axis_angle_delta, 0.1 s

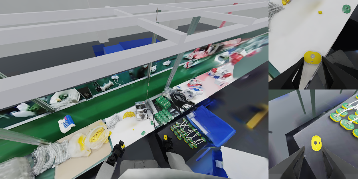R 364 -303 -103, 74 -9 -66, -19 -98 -8, 50. L 283 187 13, 59 -27 -76, -46 -89 -3, 53. Base. Camera 157 60 1028, 65 0 -76, -1 -100 0

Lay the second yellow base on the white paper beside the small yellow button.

right position: -1.0 0.7 1.4; rotation: -0.09 0.79 0.61 0.8; gripper: 7.7
left position: 0.3 0.2 0.0; rotation: 0.73 0.22 0.64 0.1; gripper: 4.8
base: 0.0 0.0 0.0
